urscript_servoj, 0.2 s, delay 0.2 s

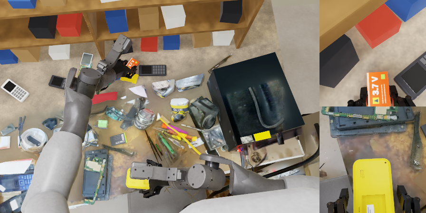R joints 15 25 -73 -107 13 48 10, 197 125 37, 12 63 -77, 98 -18 0, 72. L joints -34 22 36 -55 -17 29 -27, 596 142 20, 55 -44 -71, -63 -77 0, 32. Camera 132 83 931, 31 -3 -95, -11 -99 0
servoj([0.2608, 0.4302, -1.2800, -1.8723, 0.2349, 0.8360, 0.1723]) # right
rq_move(2) # right
servoj([-0.5856, 0.3757, 0.6307, -0.9633, -0.2958, 0.5023, -0.4785]) # left
rq_move(142) # left

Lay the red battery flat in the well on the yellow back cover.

servoj([0.2631, 0.4346, -1.2677, -1.9181, 0.2416, 0.8779, 0.1731]) # right
rq_move(0) # right
servoj([-0.5577, 0.4215, 0.6061, -1.1051, -0.3159, 0.5960, -0.4674]) # left
rq_move(162) # left
